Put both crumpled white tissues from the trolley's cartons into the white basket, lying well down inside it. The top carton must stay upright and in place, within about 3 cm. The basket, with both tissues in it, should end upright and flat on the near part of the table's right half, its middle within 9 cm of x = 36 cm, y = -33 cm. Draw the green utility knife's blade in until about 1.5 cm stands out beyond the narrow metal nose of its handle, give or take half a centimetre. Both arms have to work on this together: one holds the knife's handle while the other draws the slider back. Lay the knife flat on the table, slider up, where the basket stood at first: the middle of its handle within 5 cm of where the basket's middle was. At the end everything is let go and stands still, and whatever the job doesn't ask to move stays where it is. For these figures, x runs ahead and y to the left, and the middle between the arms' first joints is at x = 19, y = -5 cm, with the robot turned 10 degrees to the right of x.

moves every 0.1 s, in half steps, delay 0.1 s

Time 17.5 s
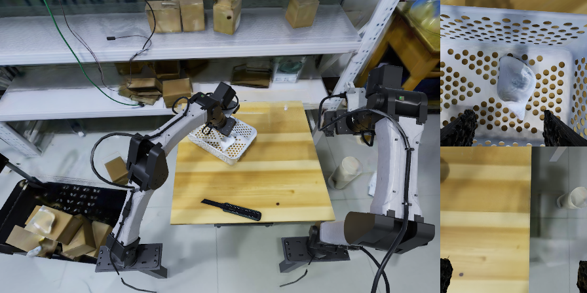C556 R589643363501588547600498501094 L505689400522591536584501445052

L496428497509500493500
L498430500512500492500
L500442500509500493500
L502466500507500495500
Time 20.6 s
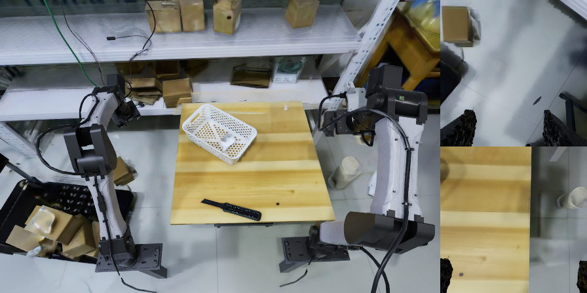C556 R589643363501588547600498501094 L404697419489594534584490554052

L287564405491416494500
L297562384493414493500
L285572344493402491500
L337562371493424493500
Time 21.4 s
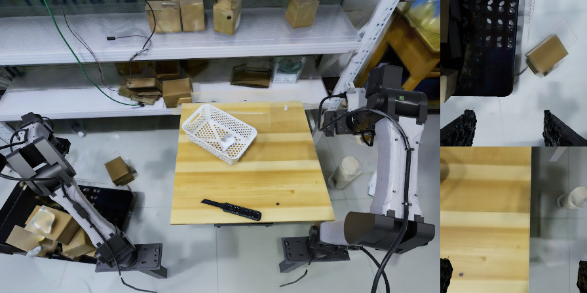C556 R589643363501588547600498501094 L334713376476596511502489599052

L404556325491426492500
L430552338493432493500
L453550346493434493500
L459556323493428491500
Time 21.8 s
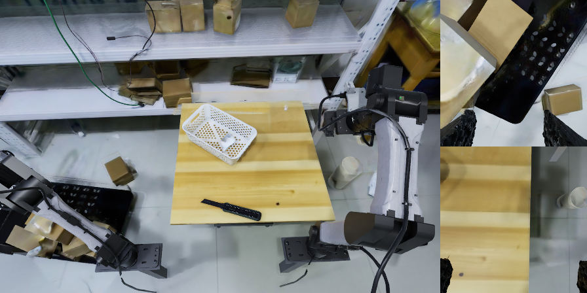C556 R589643363501588547600498501094 L315719345477597500459490591052

L462558297493422491500
L472554305491426490500
L491548340491438492500
L502542379493452493500
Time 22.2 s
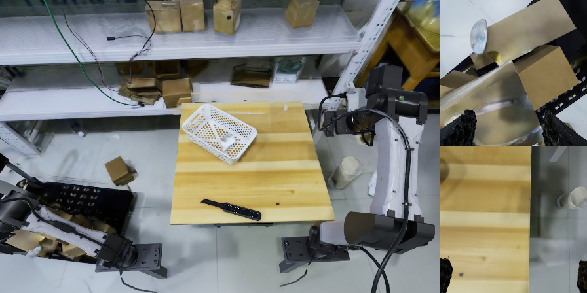C556 R589643363501588547600498501094 L308724318481598492430492571052

L512536415493464493500
L514530442493476493500
L512524466493486493500
L514522478493492493500
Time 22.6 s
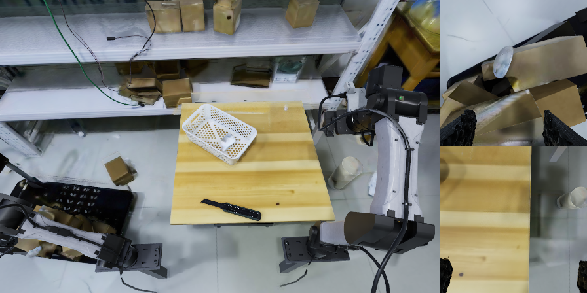C556 R589643363501588547600498501094 L307727303483598488417492555052

L515522484493494491500
L515522484493494491500
L515522484493496491500
L515520484493496491500
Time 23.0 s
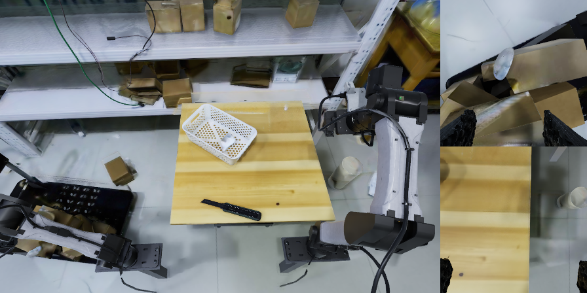C556 R589643363501588547600498501094 L307727303483598488416492554052

L513516486493496493500
L508508489495498495500
L506500491
L505498495
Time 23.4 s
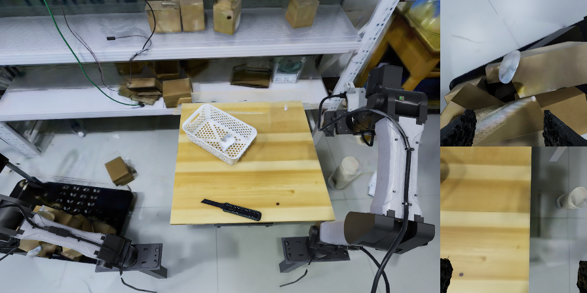C556 R589643363501588547600498501094 L308730301485598486415495553052

L505498497
L504498499
hold
hold
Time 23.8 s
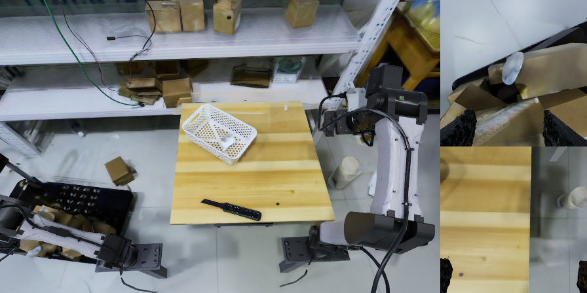C556 R589643363501588547600498501094 L308730301486598485415496553052

hold
L495496503
L495498503
hold
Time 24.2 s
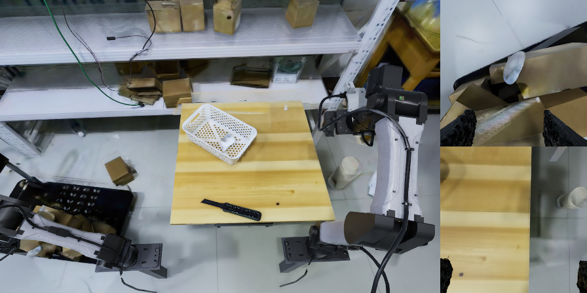C556 R589643363501588547600498501094 L308730301487598485415497553052

hold
hold
L496520501507506495500
L492540499512510490500
L488566498521518483500
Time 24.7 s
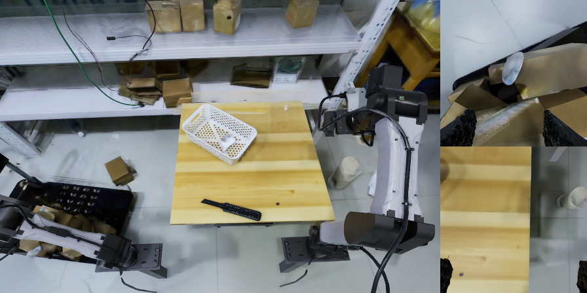C556 R589643363501588547600498501094 L308730301487598485415497553052

L490582500528526476500
L495568505526524480500
L496566513530528479500
L499566518532532477500
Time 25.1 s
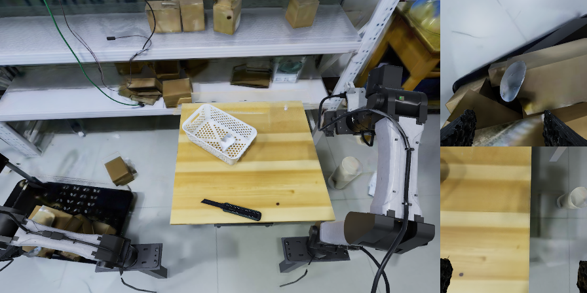C556 R589643363501588547600498501094 L305743297496600493419500558052

L497550520530528481500
L509558516523522484500
L522562516519516485500
L517562521516512491500
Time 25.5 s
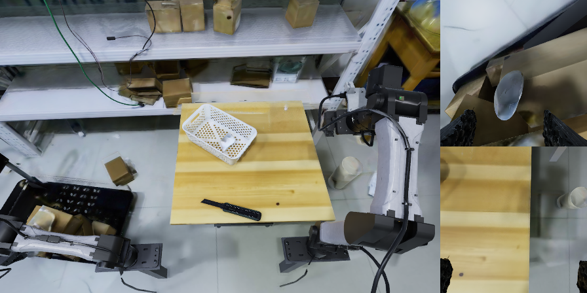C556 R589643363501588547600498501094 L302752297502600502424501565052

L515560521513508494500
L509548518511506498500
L499536518510504502500
L491522517509504506500
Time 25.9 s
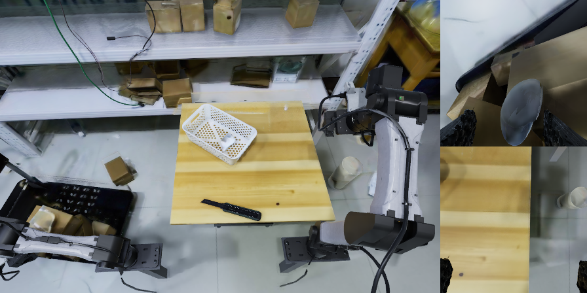C556 R589643363501588547600498501094 L306762298509599504427504568052

L487510516509504506500
L485502518511504508500
L485502518511504506500
L489502516509504506500
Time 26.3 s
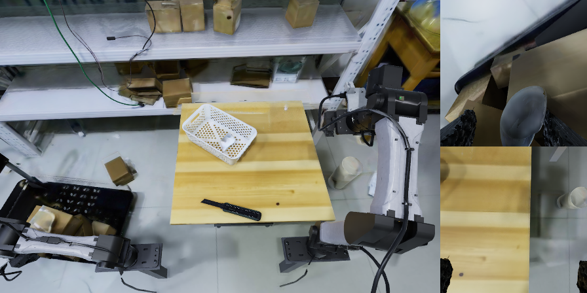C556 R589643363501588547600498501094 L307764298509599504427504568052

L489502516509504506500
L492502513508504503492
L496502510506502503492
L499502506504502501484
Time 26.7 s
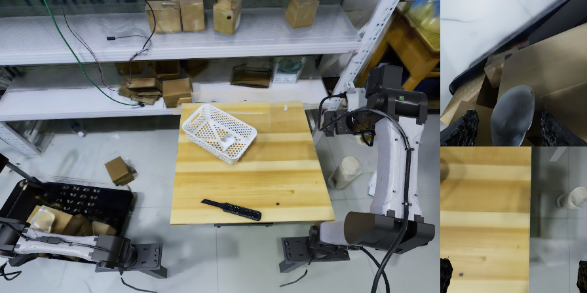C556 R589643363501588547600498501094 L305764299508599507428501569047

L499502504502500500484
L504502501500500500484
L504502501500500500484
L504502499498500498484
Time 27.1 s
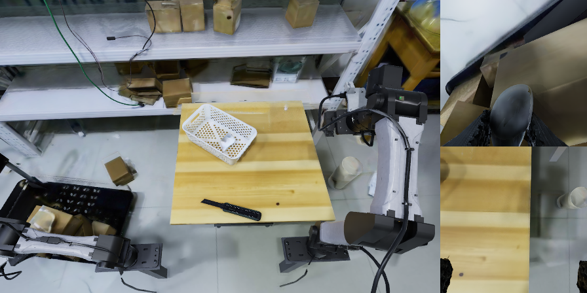C556 R589643363501588547600498501094 L305764300507599509428499569029

L506502499498500498484
L508502499498500498492
L509502497498500498492
L501488494498500498492
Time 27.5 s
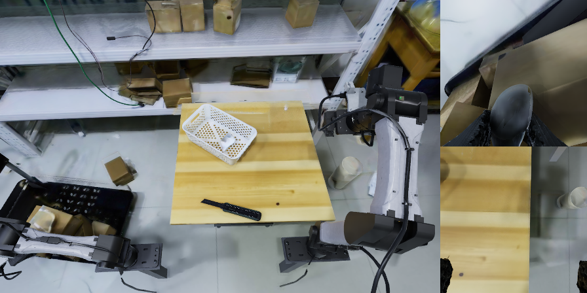C556 R589643363501588547600498501094 L305765300506599509428498569028

L491474492
L485440491
L483406491
L489368492
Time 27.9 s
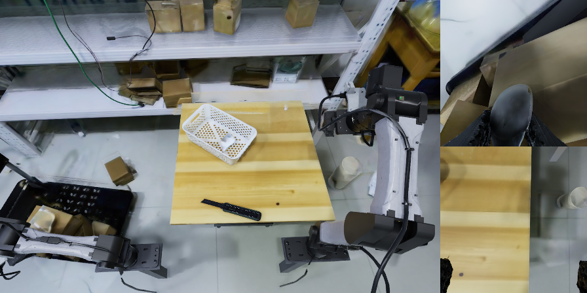C556 R589643363501588547600498501094 L304764300507599509428499569028

L491330492500498502490
L481340493501498508490
L480322497502498514490
L494324499502498514490
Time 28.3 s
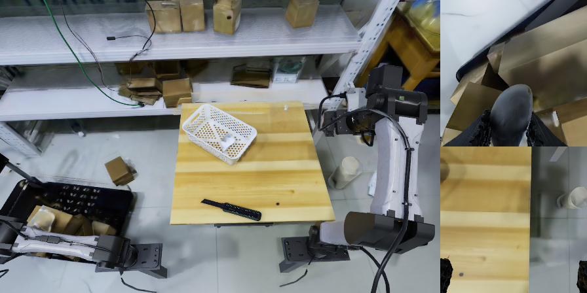C556 R589643363501588547600498501094 L304749300508599508428500570028

L512342500501498508490
L516356501501498506490
L514398500
L516432501
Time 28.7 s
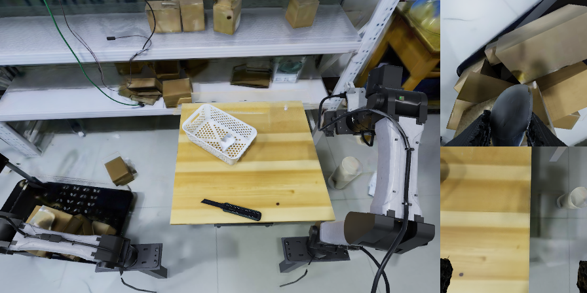C556 R589643363501588547600498501094 L303731300502600509428495570028

L514454500
L512458500
L508458501
L506458501
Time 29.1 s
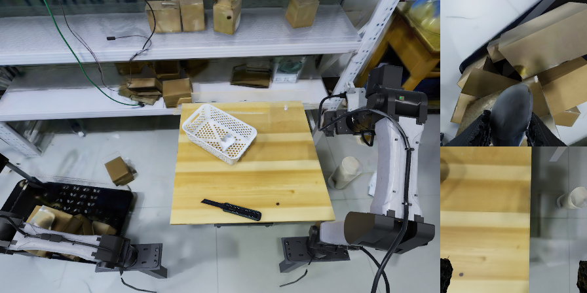C556 R589643363501588547600498501094 L304729300503600509428496570028

L502458502
L498464502
L498478502
L498494500
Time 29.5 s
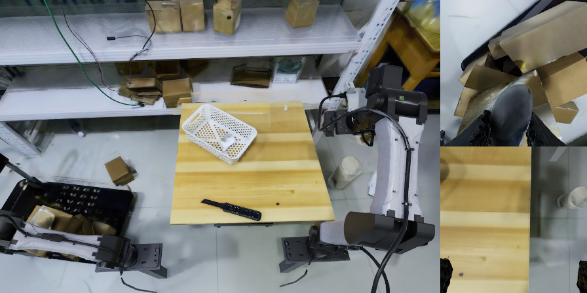C556 R589643363501588547600498501094 L304724300502600509428495570028

L500504500
L498506500
L498506500
L498506500
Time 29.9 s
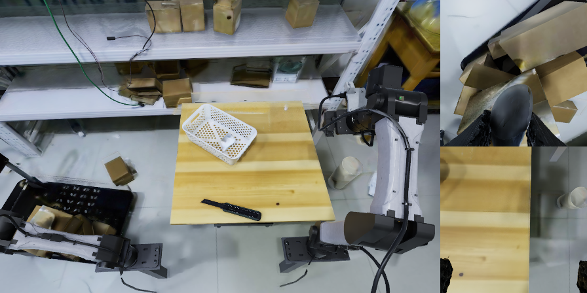C556 R589643363501588547600498501094 L305723300502600509428495569028

L498506500
L498504500
L498504500
L498504500
L498504500
L499504508500502500490
L500500524500510502490
L499496553499520504490
L502488585499532508490
L507480625500548510490
L514470655500560514490
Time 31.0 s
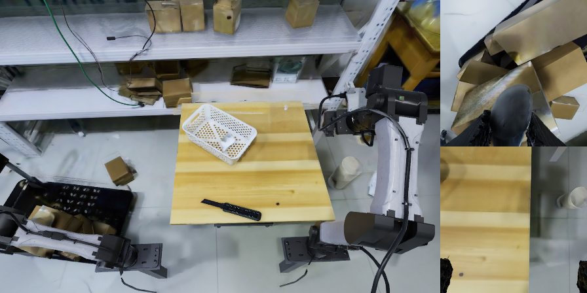C556 R589643363501588547600498501094 L305723304502600509431495572028

L521458674501570518490
L532444692502578525490
L548430707505586529490
L568420719507592532490
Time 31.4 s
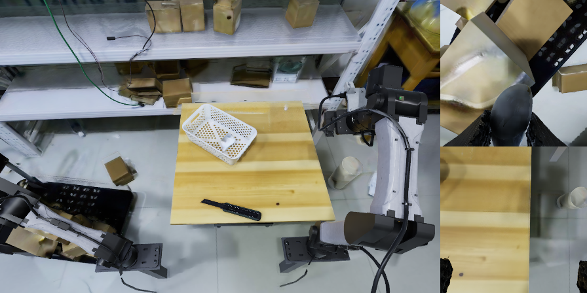C556 R589643363501588547600498501094 L314722336503600509462493592028

L589412726510598534490
L613412728512602535490
L642410723514606535490
L668408715516608535490
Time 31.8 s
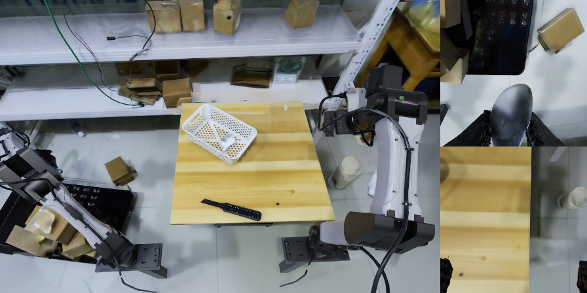C556 R589643363501588547600498501094 L334714373500599512513488598028

L695404700518610536490
L717400681522612536490
L733398657524610537490
L745398633528608535490
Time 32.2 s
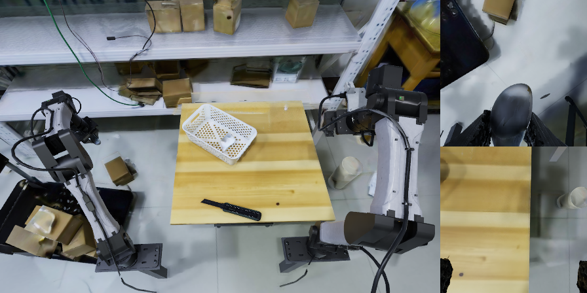C556 R589643363501588547600498501094 L366706401500598518560485578028

L751398608531606532490
L755400578531604530490
L750400555536600528490
L743400529536594524490
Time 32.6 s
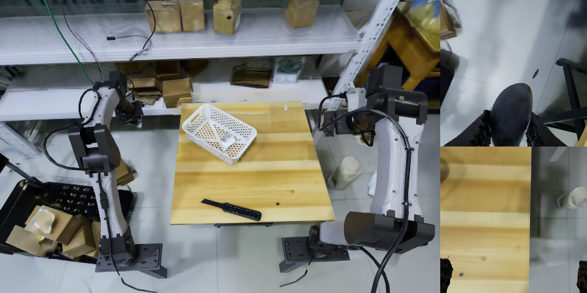C556 R589643363501588547600498501094 L413697417505597525594487531028

L729400511537588521490
L711404500540580517490
L691408488538574515490
L665414482538564513490
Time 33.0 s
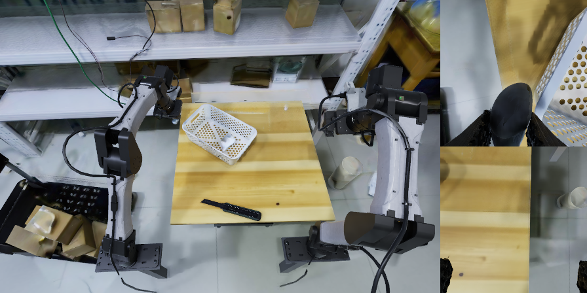C556 R589643363501588547600498501094 L455688415513595530598492482028

L641416481537556508490
L614422485535546506490
L584426496534536504490
L553434511532524501490
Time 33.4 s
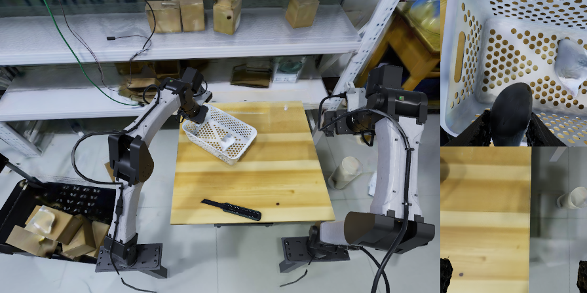C556 R589643363501588547600498501094 L483683406520593531586498450028

L527438523529514499490
L511440530527506498490
L506442534527504498490
L505446531525504498490
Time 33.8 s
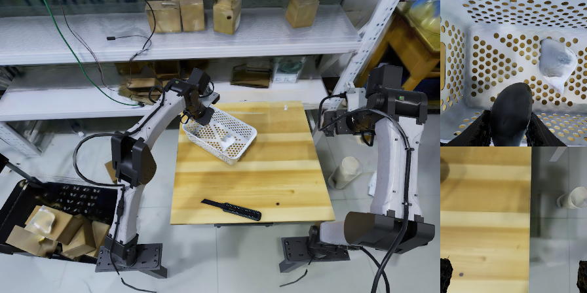C556 R589643363501588547600498501094 L487681404521592532583500444028

L505452527523504498490
L505454527523504498490
L506456525521502497490
L506460521517502497490
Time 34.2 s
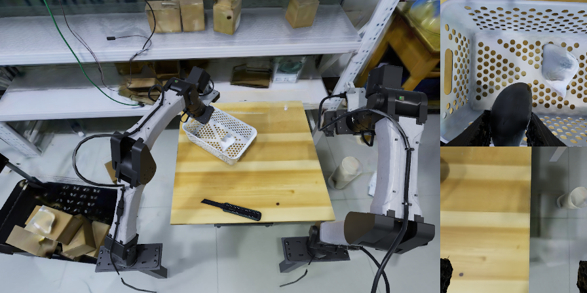C556 R589643363501588547600498501094 L487680406521592534582502443028

L506474513513502498490
L503492505
L502506498
L501516496
